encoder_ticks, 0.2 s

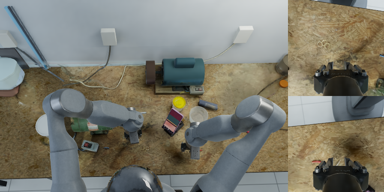R joints -125 -59 40 123 -17 3 -24, 291 -268 17, 1 0 -100, 11 99 0, 35. L joints 139 81 -69 -104 -14 1 42, 364 25 29, 0 -1 -100, -15 99 -1, 37. Camera -21 -16 1327, 45 -2 -89, -3 -100 0
622,1377,2499,3446,1851,2078,1771,35,3631,2969,1260,870,1892,2063,2521,37

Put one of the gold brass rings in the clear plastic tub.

622,1378,2498,3448,1850,2076,1772,36,3631,2969,1260,870,1892,2063,2521,37
